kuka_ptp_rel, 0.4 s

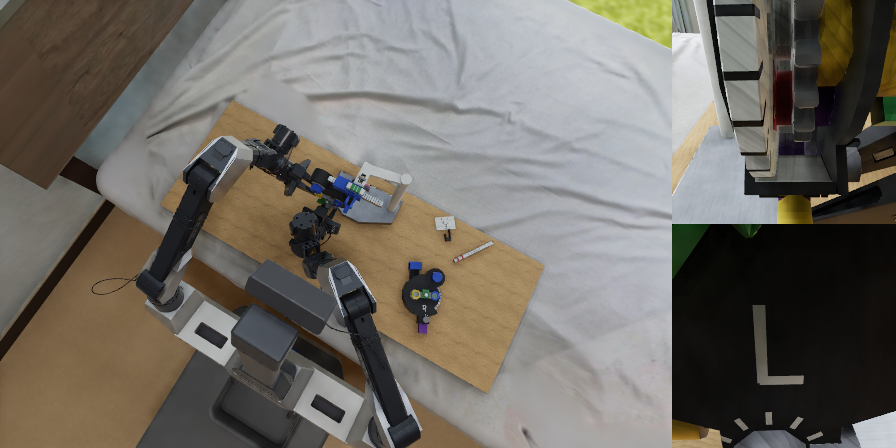R joints 55 155 -97 -43 -54 10, 425 85 101, 90 1 -44, 3 -100 3, 24. L joints -7 133 -88 13 -57 73, 432 137 129, 3 -87 -49, -100 -4 0, 14. Camera 148 -81 1229, 20 11 -97, 49 -87 0

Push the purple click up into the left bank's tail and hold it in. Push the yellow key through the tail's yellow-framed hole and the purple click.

R: PTP_REL {A1 -0.01, A2 0.14, A3 0.55, A4 -1.34, A5 0.09, A6 -0.12}
R: GRIP(0.0)
L: PTP_REL {A1 -0.88, A2 -0.07, A3 0.27, A4 -1.34, A5 0.50, A6 -1.36}
L: GRIP(0.0)
